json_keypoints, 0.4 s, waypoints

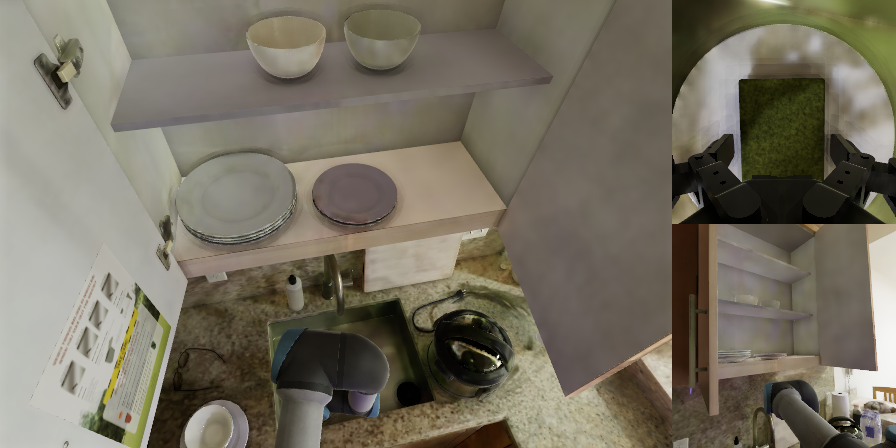R 555 -15 32, -2 16 -99, 99 15 0, 85. Camera 147 5 1455, 63 -16 -76, -24 -97 0
{"arm": {"points": [557.3, -33.9, 150.3, 503.2, -22.5, 31.6, 606.8, -7.2, 32.0]}}

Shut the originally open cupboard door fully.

{"arm": {"points": [556.9, -33.9, 183.4, 502.8, -22.6, 64.7, 606.6, -7.3, 65.2]}}
